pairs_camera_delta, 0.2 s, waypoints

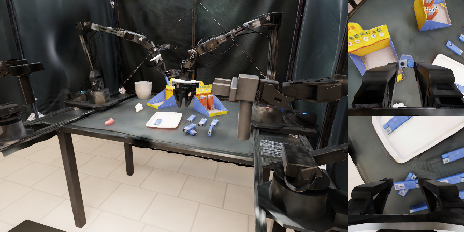R 40 -49 898, -18 94 30, 65 -11 75, 45. L -56 -242 1187, 54 78 31, 26 20 -95, 24. Camera 350, 0 -95 -32

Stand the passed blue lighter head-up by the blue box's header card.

R: position x=+25 y=+51 z=-25 rotation rx=-0.4 ry=+10.4 rz=-7.3 grip=+1 | L: position x=-5 y=+9 z=+51 rotation rx=-0.4 ry=-11.9 rz=+2.7 grip=-23
